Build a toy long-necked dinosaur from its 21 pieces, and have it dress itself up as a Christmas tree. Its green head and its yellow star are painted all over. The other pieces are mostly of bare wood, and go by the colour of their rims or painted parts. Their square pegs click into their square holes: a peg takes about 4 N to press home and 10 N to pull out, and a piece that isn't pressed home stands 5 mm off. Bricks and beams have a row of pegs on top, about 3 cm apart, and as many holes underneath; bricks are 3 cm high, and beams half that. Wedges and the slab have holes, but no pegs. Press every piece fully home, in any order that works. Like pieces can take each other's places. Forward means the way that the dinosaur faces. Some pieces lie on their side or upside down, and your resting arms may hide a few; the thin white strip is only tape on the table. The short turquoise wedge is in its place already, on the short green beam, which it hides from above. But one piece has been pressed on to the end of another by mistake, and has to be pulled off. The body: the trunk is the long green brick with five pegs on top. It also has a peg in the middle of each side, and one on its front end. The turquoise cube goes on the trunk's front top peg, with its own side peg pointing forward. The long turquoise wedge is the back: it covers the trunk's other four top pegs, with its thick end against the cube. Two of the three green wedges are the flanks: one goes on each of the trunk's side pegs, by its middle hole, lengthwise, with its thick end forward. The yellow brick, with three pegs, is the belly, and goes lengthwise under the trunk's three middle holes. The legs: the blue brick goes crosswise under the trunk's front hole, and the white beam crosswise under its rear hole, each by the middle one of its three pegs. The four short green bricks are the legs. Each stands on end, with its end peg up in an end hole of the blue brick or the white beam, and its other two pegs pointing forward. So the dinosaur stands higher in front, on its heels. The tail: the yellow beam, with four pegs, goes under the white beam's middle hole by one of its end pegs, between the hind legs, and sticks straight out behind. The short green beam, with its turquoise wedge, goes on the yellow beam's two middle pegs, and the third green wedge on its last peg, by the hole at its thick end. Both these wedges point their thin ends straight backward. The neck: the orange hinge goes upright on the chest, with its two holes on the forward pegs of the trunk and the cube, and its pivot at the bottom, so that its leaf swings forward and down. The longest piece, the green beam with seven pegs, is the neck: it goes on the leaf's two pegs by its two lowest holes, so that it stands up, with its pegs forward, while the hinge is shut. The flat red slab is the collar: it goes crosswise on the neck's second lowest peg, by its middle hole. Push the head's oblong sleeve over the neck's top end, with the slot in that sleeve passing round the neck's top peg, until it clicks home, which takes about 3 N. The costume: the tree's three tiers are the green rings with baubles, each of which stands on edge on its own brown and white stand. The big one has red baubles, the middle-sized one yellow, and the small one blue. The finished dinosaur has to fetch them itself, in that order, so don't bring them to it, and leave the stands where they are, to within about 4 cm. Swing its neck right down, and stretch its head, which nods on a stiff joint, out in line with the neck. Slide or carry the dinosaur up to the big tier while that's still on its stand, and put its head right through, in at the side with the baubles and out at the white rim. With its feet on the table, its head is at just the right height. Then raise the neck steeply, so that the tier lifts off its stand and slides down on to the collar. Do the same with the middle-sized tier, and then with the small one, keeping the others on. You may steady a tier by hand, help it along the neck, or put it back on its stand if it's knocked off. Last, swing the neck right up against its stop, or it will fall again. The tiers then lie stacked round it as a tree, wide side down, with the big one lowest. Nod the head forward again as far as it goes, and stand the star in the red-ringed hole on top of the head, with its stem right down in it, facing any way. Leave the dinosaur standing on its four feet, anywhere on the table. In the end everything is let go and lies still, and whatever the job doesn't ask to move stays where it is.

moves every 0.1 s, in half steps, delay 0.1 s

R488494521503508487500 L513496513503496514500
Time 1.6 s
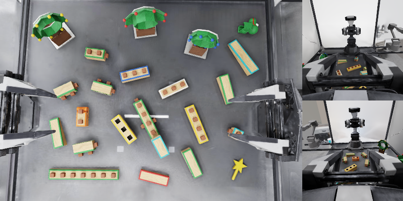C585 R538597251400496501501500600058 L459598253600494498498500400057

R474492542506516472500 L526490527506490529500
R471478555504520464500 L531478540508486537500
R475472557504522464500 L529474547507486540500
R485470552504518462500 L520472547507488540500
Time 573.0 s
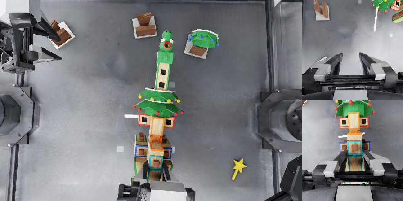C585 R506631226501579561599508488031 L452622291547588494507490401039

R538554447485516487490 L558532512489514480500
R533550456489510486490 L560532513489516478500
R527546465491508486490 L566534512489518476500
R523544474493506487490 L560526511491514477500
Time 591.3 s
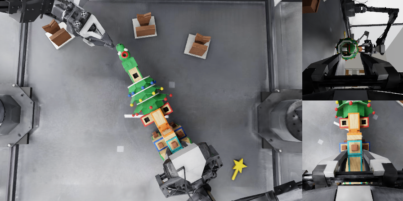C585 R517645236473582551587499549031 L476649302584508447506400493046

R501506496 L522498497
R503506495 L522498497
R503506493 L520498498
R503506495 L516496499
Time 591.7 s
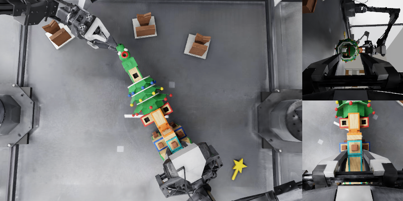C585 R517645236473582551587499549031 L479649301584508447506400493046

R503506495 L516496500
R503506495 L516498500
R503506495 L516498499
R503506495 L513498501
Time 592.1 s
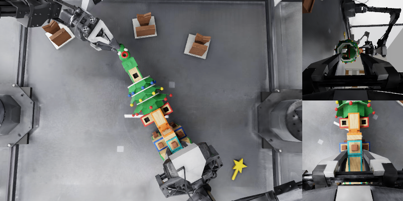C585 R517645236473582551587499549031 L481650299584508447506400493046

R503506495 L508496507
R503506495 L506494507
R501506496 L504494509
R503506495 L504496509
R503506495 L504494509
R503506495 L504496507502500500460
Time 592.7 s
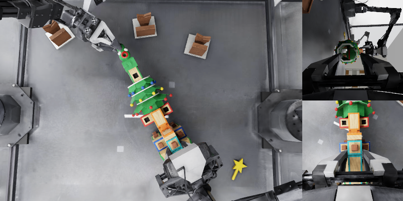C585 R517645236473582550587499549031 L482650299584508447505400493046

R501506496 L501498504502500500460
R503506495 L500500502500500500468
R501506496 L500500500500500500476
R503506495 L500500502500500500476
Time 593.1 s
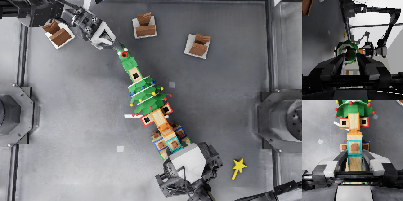C585 R517645236473582550587499549031 L482649300584508447505400492025

R503506493 L500500502500500500476
R503506495
R503506495
R501506496
R501506496
R501506496
R501506496
R503506493
R501506496
R501506496500500500522 L503470495
R501506496500500500522 L506440490
R501506496500500500518 L506428489
R502504500 L507420484
L509416477
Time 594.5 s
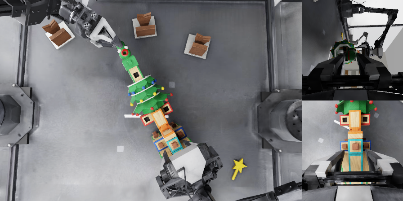C585 R517645235472583549587500549051 L483642299584509447506400493025

L509424477
R508478488 L514418468
R517452474 L520410461502500500490
R528444461496500499500 L524406452
